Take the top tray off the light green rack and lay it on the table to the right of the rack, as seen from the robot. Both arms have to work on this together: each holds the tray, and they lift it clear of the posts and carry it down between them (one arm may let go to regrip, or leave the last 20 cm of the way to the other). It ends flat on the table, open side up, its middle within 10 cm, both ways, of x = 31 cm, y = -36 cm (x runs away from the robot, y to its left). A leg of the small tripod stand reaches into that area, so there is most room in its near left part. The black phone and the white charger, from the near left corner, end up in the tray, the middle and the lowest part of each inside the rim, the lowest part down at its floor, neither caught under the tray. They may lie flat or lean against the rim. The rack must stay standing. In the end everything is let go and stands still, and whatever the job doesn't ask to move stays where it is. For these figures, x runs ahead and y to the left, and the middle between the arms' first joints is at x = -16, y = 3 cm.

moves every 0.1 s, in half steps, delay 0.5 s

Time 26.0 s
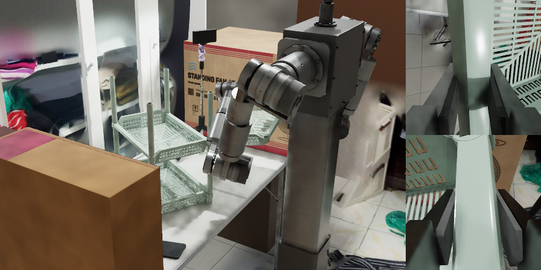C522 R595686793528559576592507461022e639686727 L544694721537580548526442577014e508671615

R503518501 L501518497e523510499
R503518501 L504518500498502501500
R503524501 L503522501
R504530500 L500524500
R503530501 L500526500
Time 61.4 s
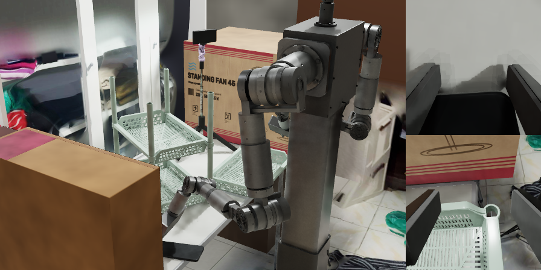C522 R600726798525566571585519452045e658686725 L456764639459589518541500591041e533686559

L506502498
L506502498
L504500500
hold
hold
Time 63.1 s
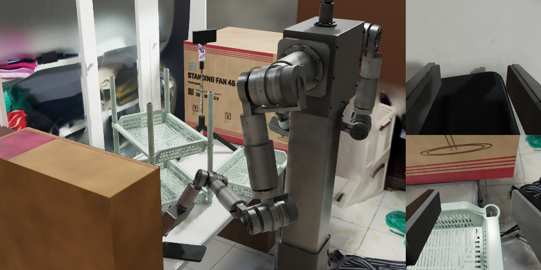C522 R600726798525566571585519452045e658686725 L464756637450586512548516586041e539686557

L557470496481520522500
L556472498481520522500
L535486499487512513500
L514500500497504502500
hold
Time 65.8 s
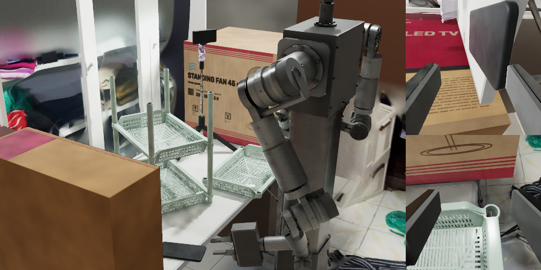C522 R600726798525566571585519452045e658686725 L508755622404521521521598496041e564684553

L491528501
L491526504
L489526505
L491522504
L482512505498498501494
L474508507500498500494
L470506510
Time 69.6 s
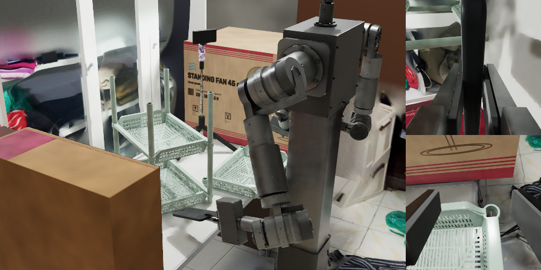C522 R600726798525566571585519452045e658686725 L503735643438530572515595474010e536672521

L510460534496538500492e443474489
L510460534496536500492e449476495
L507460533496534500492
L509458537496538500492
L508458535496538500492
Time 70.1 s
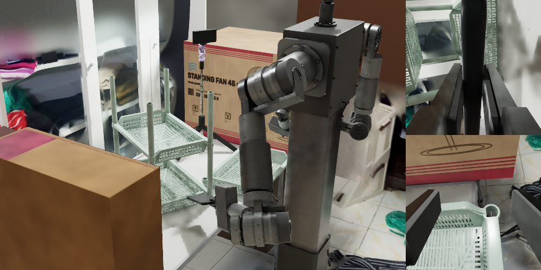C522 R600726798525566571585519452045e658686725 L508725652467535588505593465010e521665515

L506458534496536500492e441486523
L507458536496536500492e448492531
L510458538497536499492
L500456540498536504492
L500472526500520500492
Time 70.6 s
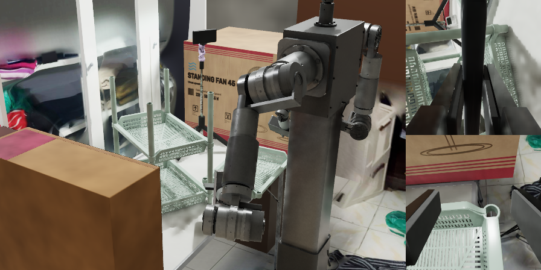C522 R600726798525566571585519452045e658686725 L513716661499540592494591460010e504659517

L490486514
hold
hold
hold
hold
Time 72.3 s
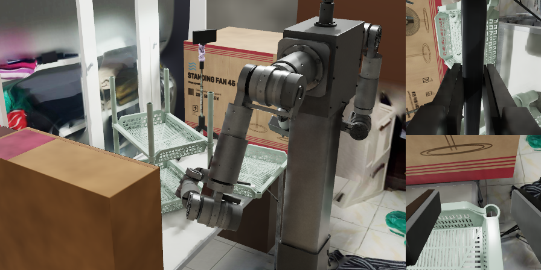C522 R600726798525566571585519452045e658686725 L526725691545548575473588460010e497674553

hold
hold
L500508519503496501492e512506511
L503536560504488500492e539520542
L513562601506478498492e570530576
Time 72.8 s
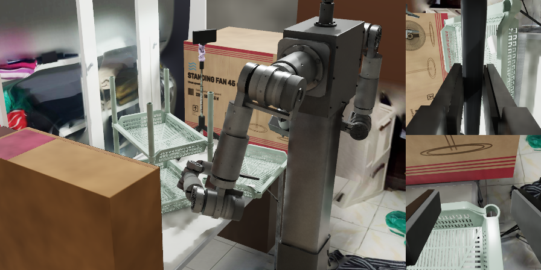C522 R600726798525566571585519452045e658686725 L532725701552547572472588462010e502678570

L530572616504476500492e588530593
L544566602502480499492e585520591
L539540568501486497492e560510564
L524514530e527504528
L505500508
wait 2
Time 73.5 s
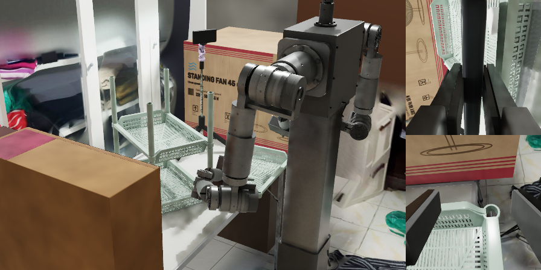C522 R600726798525566571585519452045e658686725 L534740723538545581476589461010e512682582

hold
L501504502
L499508503
L499508503
L500508504
L502508503
L501506502
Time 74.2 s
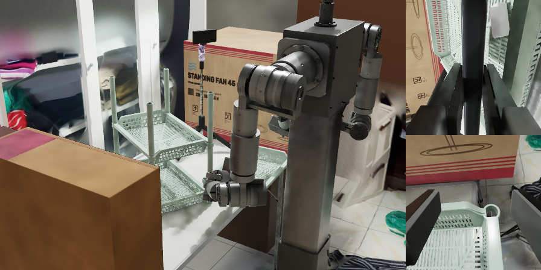C522 R600726798525566571585519452045e658686725 L537742726536545582478589461010e518683588

L501504502
L499504503e492496505
L499504503e491496504
L500506500
L500506500
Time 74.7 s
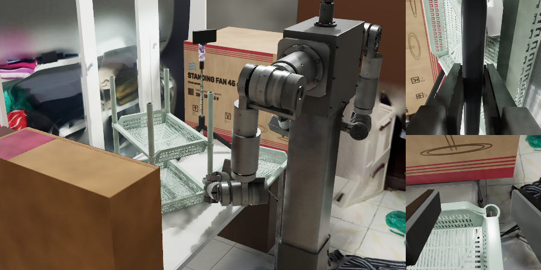C522 R600726798525566571585519452045e658686725 L537744727536545582478589461010e520683590

L500504500
L501504502
L500506500
L500504500
L500504500
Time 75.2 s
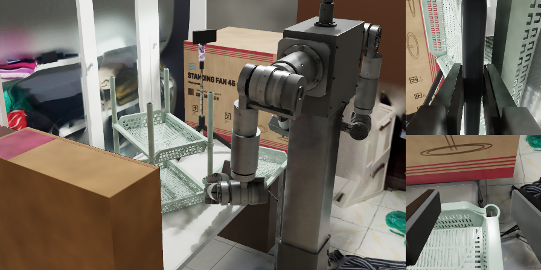C522 R600726798525566571585519452045e658686725 L537746727536545582478589460010e519683590

L501504502
hold
L500500500500502500522e489498502
L500502500498502501522e488496500
L500502500498500501514
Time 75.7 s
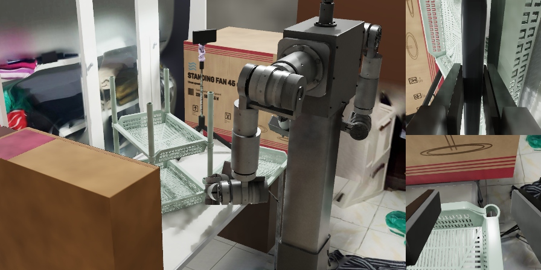C522 R600726798525566571585519452045e658686725 L537747727536545582478589460010e520683591

hold
hold
hold
L495496489
L491492479
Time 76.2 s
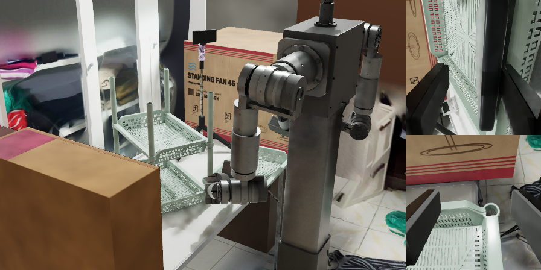C522 R600726798525566571585519452045e658686725 L537746729536545582479589461030e519683592

L488492474
L488492474
L489492472
L489492472
L494462461
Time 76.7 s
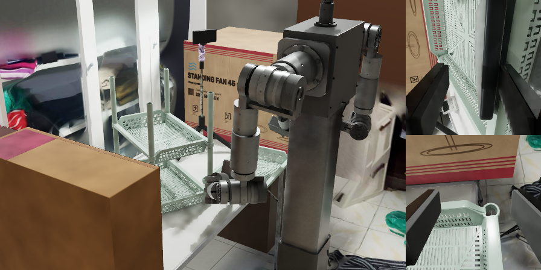C522 R600726798525566571585519452045e658686725 L536745727536544582479590461030e518683590

L499432451
L501422442
L501422442e460484431
L499456465e493496459
L496488491
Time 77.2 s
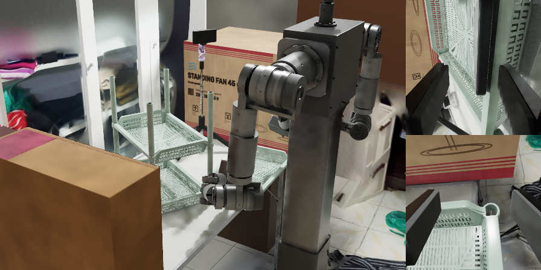C522 R600726798525566571585519452045e658686725 L534740720536544582480590460030e513682581

hold
hold
hold
hold
hold
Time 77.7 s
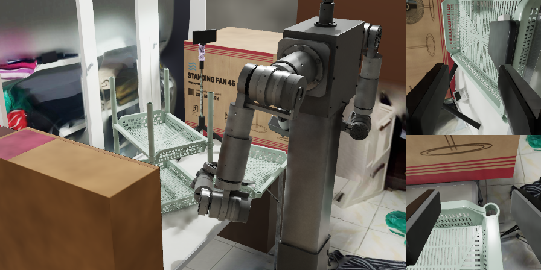C522 R600726798525566571585519452045e658686725 L534726710536545582478589460030e504680568

hold
hold
hold
hold
hold
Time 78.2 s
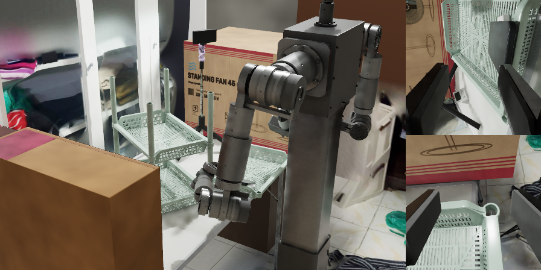C522 R600726798525566571585519452045e658686725 L534726710536545582478589460030e504680568

hold
hold
hold
hold
hold
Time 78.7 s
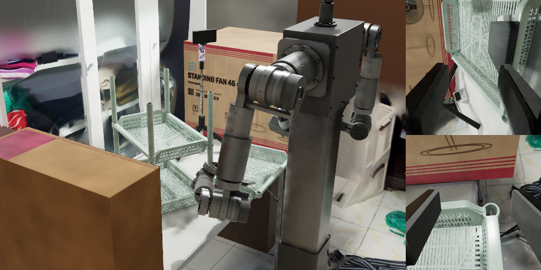C522 R600726798525566571585519452045e658686725 L534726710536545582478589460030e504680568

done
